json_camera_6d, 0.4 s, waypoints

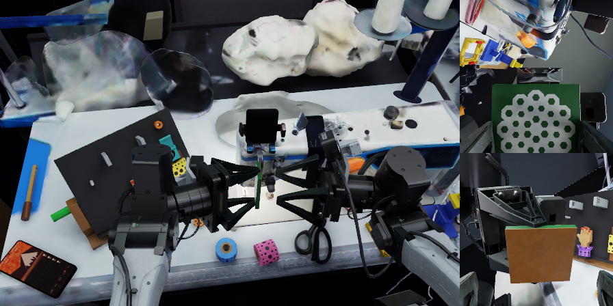R 94 57 643, -100 -7 6, 8 -45 89, 87. L 35 59 646, 88 -17 44, 4 -90 -44, 59. Camera 820, 0 -58 -81
{"right": {"position": [0.094, 0.057, 0.643], "rotation": [0.039, -0.891, -0.451, 0.082, -0.447, 0.891], "gripper": 0.087}, "left": {"position": [0.035, 0.059, 0.646], "rotation": [-0.470, -0.402, 0.786, 0.042, -0.899, -0.435], "gripper": 0.059}}

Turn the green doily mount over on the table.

{"right": {"position": [0.094, 0.057, 0.643], "rotation": [0.039, -0.892, -0.451, 0.083, -0.447, 0.891], "gripper": 0.088}, "left": {"position": [0.038, 0.058, 0.642], "rotation": [-0.444, -0.417, 0.793, 0.044, -0.894, -0.446], "gripper": 0.046}}
